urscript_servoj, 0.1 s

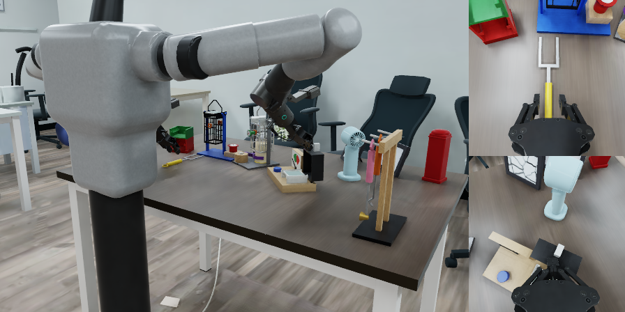R joints 106 51 -127 -115 134 -11 -65, 506 -275 125, 66 -24 -71, -34 -94 0, 0. L joints -74 68 104 -123 -109 8 54, 437 237 56, 65 -1 -76, -2 -100 0, 34. Camera -606 -781 417, 79 56 -26, 58 -81 0
servoj([1.8491, 0.8983, -2.2166, -2.0011, 2.3343, -0.1952, -1.1278]) # right
rq_move(255) # right
servoj([-1.2876, 1.1863, 1.8159, -2.1496, -1.9022, 0.1339, 0.9404]) # left
rq_move(137) # left

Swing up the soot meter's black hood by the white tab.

servoj([1.8296, 0.9173, -2.1885, -1.9888, 2.3225, -0.1685, -1.1264]) # right
rq_move(141) # left
